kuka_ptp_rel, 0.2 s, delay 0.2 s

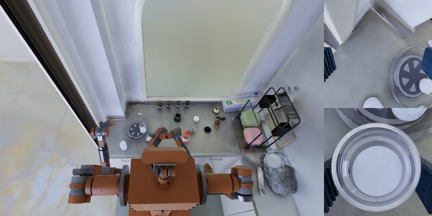R joints 121 -104 -116 -83 18 85 -24, 423 74 55, 30 48 -82, 84 -54 0, 59. L joints -104 -98 98 -136 11 116 -38, 467 385 167, 56 -1 -83, 51 -79 35, 88. Camera -171 28 1332, 57 -3 -82, -2 -100 3

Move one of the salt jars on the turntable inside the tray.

R: PTP_REL {A1 0.64, A2 -0.33, A3 0.27, A4 -0.88, A5 -0.11, A6 1.74, A7 0.35}
R: GRIP(18.2)
